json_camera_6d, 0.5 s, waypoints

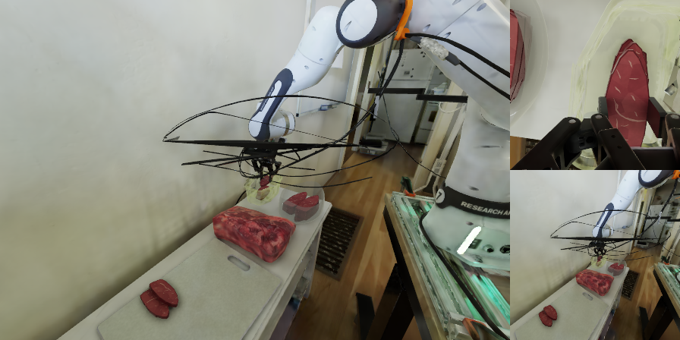R 51 41 955, 2 91 41, -90 -16 40, 42. Camera 523, 1 -91 -41
{"arm": {"position": [0.051, 0.041, 0.955], "rotation": [-0.427, 0.378, -0.821, -0.904, -0.160, 0.397], "gripper": 0.042}}

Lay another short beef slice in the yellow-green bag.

{"arm": {"position": [0.038, 0.080, 0.978], "rotation": [-0.443, 0.365, -0.819, -0.897, -0.189, 0.401], "gripper": 0.028}}
